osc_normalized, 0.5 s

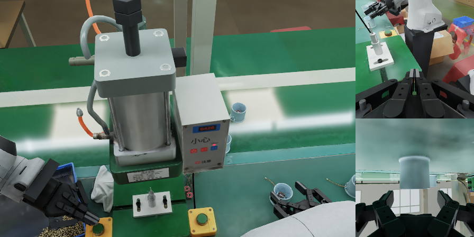R 246 -365 62, 91 26 -32, -27 96 1, 74. L 200 148 121, -36 -77 -53, -91 42 0, 1. Camera -147 -20 844, 66 -8 -75, -12 -99 0

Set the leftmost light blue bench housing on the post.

[0.006, 0.003, -0.092, 0.000, 0.000, 0.000, -0.74, 0.000, 0.000, 0.000, 0.000, 0.000, 0.000, 1.00]
